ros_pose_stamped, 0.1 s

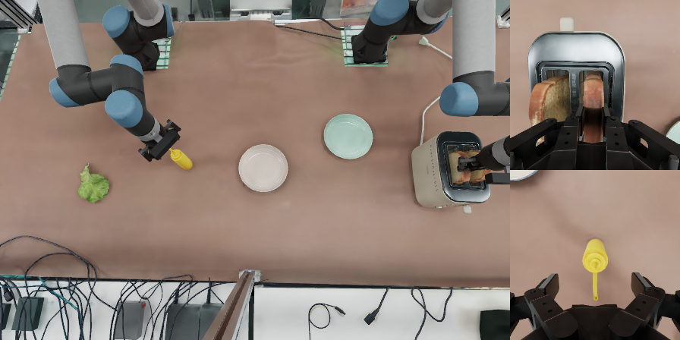R 526 -289 224, 0 0 -100, 76 -65 0, 85. L 625 673 243, -1 9 -100, -6 -99 -9, 20. Camera 824 43 1046, -25 -4 -97, 1 100 -4
right_pose: {position: {x: 0.5258, y: -0.2887, z: 0.2242}, orientation: {x: -0.909, y: -0.417, z: 0.000, w: 0.001}}
right_gripper: {position: 0.0848}
left_pose: {position: {x: 0.6251, y: 0.6733, z: 0.2427}, orientation: {x: -0.999, y: 0.030, z: 0.005, w: 0.044}}
left_gripper: {position: 0.0198}

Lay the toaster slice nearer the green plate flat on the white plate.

right_pose: {position: {x: 0.5260, y: -0.2887, z: 0.2245}, orientation: {x: -0.909, y: -0.417, z: 0.000, w: 0.001}}
right_gripper: {position: 0.0850}
left_pose: {position: {x: 0.6260, y: 0.6730, z: 0.2697}, orientation: {x: -0.999, y: 0.030, z: 0.000, w: 0.044}}
left_gripper: {position: 0.0197}
